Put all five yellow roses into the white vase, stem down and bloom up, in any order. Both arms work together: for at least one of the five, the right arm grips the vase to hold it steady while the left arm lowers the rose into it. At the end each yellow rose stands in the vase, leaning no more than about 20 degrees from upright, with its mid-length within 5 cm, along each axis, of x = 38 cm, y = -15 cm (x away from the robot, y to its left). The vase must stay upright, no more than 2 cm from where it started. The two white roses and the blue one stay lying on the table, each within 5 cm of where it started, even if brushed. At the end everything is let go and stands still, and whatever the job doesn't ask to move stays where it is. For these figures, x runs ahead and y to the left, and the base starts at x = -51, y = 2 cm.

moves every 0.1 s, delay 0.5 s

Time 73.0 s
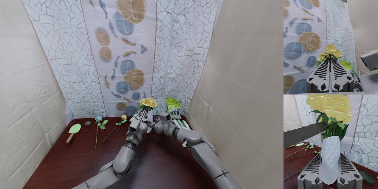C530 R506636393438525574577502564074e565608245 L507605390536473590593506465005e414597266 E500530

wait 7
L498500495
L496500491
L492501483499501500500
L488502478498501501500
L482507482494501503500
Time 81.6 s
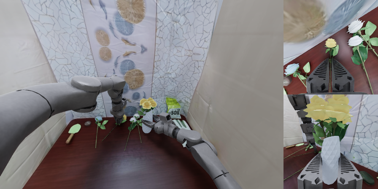C530 R506636393438525574577502564074e565608245 L449663406488598516588518456007e455533326 E500530

hold
hold
hold
hold
hold
hold
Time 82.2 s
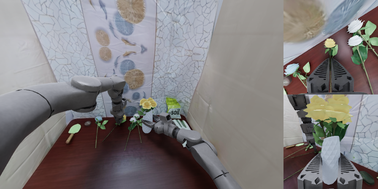C530 R506636393438525574577502564074e565608245 L449663406488598516588518456004e455533326 E500530

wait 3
L500494499501500499497
L500488498502500498497
L495474495505500496497
L494464492508499494497
L493455490512499492497e402481470
L492452490514499491497
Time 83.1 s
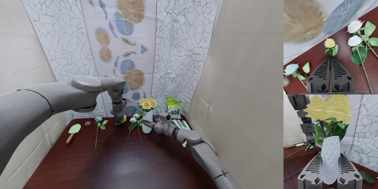C530 R506636393438525574577502564074e565608245 L450662406489598517588518456004e452532325 E500530

L495452490516498489497
L498453490517498489497
L501459490517497489497
L505464491516497490497
L508467494517496491497
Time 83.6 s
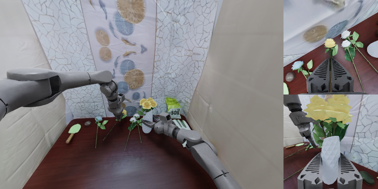C530 R506636393438525574577502564074e565608245 L452647403499595530590514458004e416524319 E500530

L510468495518495491497e476511462
L512469494518495491497
L512475491516495491497
L514472492516495491497
L514471493517496491497
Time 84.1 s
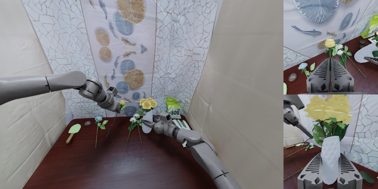C530 R506636393438525574577502564074e565608245 L455626400514583554593509464004e389521298 E500530

L515470493517496491497
L515471492516495491497
L516471492516496491497
L517472491517497491497
L513474487516500490497
